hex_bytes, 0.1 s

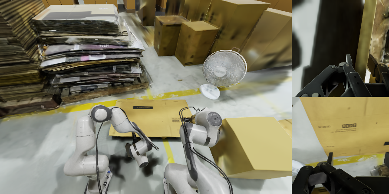R 356 755 440, 6 88 48, -100 1 10, 87. L -94 1087 474, -32 40 86, -13 -92 38, 33. Camera 1152, 2 75 67, 100 -3 0

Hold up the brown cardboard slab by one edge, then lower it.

8008008008008008000168058147F6800800800FFE
